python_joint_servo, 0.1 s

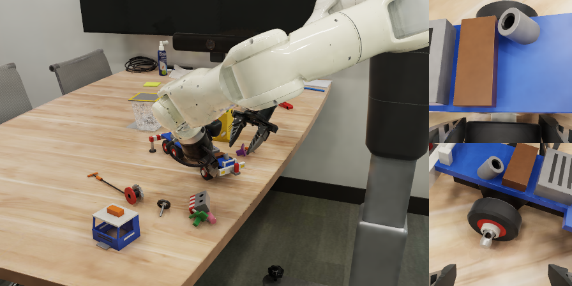R joints -11 -39 -29 -108 56 11 3, 378 -32 53, 27 64 -72, 95 -27 12, 53. L joints 20 -50 7 -73 -14 -14 -54, 436 90 29, -9 -51 -86, -82 53 -23, 46. Camera 47 1043 529, 33 -86 -38, -93 -36 -1
right.servo_j([-0.189, -0.679, -0.514, -1.881, 0.974, 0.192, 0.054])
right.gripper.move(0.053)
left.servo_j([0.354, -0.866, 0.130, -1.270, -0.252, -0.237, -0.948])
left.gripper.move(0.046)

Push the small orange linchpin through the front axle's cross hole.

right.servo_j([-0.080, -0.696, -0.533, -1.824, 0.803, 0.248, 0.288])
right.gripper.move(0.026)
left.gripper.move(0.034)
